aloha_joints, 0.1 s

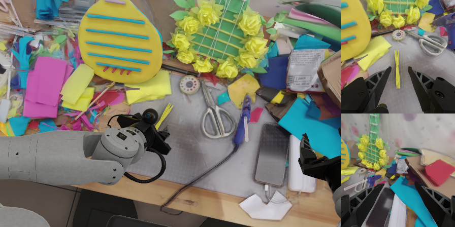R joints -118 -78 126 -134 -3 47 52, 363 -302 186, 80 23 -56, 28 -96 1, 82. L joints 52 -35 -5 -125 -87 20 55, 342 77 46, 54 -22 -81, -38 -93 0, 46. Camera 103 -9 1058, 26 6 -96, 22 -98 0
[0.901, -0.611, -0.080, -2.189, -1.522, 0.355, 0.968, 0.56, -2.065, -1.366, 2.192, -2.337, -0.051, 0.822, 0.909, 1.00]

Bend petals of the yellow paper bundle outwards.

[0.931, -0.574, -0.065, -2.240, -1.509, 0.327, 0.998, 0.53, -2.065, -1.366, 2.192, -2.337, -0.051, 0.822, 0.909, 1.00]
